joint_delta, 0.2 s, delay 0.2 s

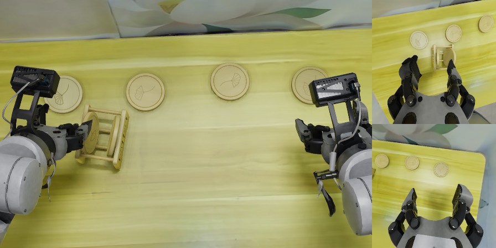R joints -79 -47 72 -117 -53 22 59, 459 -251 154, 67 11 -74, 17 -99 0, 94. L joints 64 -54 -58 -106 44 24 -62, 470 188 135, 52 -21 -83, -19 -97 13, 67. Camera 223 -6 1163, 23 -1 -97, -4 -100 0

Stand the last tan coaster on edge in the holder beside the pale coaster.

R500500500500500500500501 L606584442417533500583527
